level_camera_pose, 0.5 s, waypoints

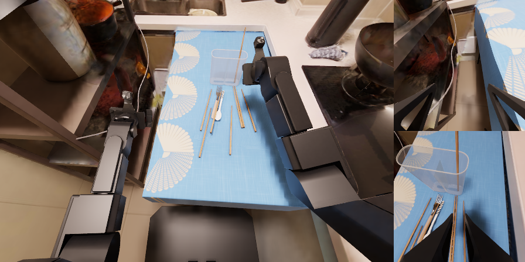R 196 412 475, -6 75 65, 100 0 9, 22. L -248 514 391, -9 52 85, 99 14 2, 99. Base. Camera 540, 0 86 50, 100 0 0
R549603369494575565600500509022 L438628348491552585599514502099 B500500500

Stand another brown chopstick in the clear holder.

R554621371497592538599499510027
